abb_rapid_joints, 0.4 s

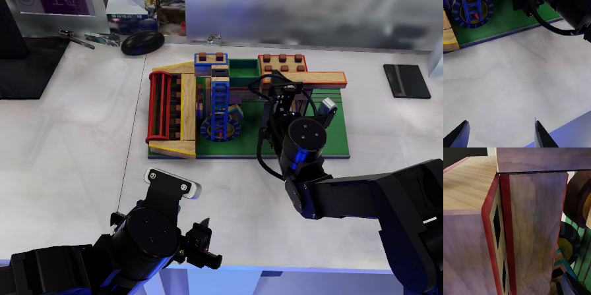R joints 24 123 64 61 11 91, 538 -85 141, 97 24 0, 0 2 -100, 87. L joints -60 69 43 -10 -27 -28, 247 40 153, 72 -39 -57, -37 -91 16, 48. Camera -1 -2 701, 57 1 -82, 8 -100 4
T_ROB_R: MoveAbsJ [24.4,123.2,64.0,61.4,11.0,90.8], vmax, fine, tool0;
T_ROB_R: g_MoveTo 86.9;
T_ROB_L: MoveAbsJ [-59.7,69.2,42.7,-10.0,-26.7,-27.9], vmax, fine, tool0;
T_ROB_L: g_MoveTo 48.3;

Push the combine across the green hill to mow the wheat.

T_ROB_R: MoveAbsJ [25.8,116.5,53.4,65.0,12.7,90.2], vmax, fine, tool0;
T_ROB_R: g_MoveTo 87.8;
T_ROB_L: g_MoveTo 49.2;
